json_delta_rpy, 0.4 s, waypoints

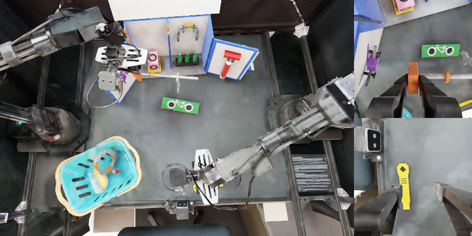R -213 -49 126, -12 23 -97, 99 7 -11, 41. L 133 137 232, -4 -17 -99, -21 -96 17, 14. Camera -182 14 814, 25 -1 -97, -5 -100 -1

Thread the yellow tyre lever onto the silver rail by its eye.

{"right": {"position": {"x": -28.0, "y": -17.4, "z": -22.4}, "rotation": {"roll": -7.8, "pitch": -4.0, "yaw": 2.3}, "grip": 0.65}, "left": {"position": {"x": 0.0, "y": -0.1, "z": 0.0}, "rotation": {"roll": 0.0, "pitch": 0.0, "yaw": -0.1}, "grip": 0.00}}
